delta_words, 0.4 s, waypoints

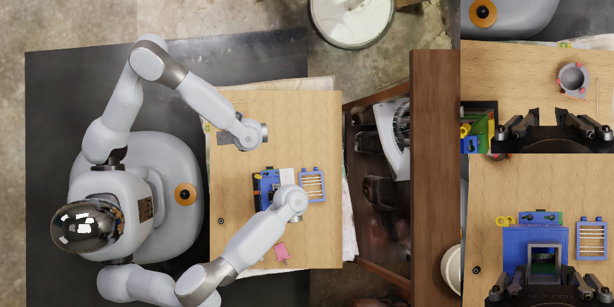R 206 1674 -120, 1 100 -1, 100 -1 9, 44. L 83 1740 68, -1 100 0, -9 -1 100, 23. Camera 1992, 2 100 1, 100 -2 0

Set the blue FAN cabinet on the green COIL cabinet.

R down 10 away 2 tipaway 0 close 44 L right 0 tipaway 0 open 1
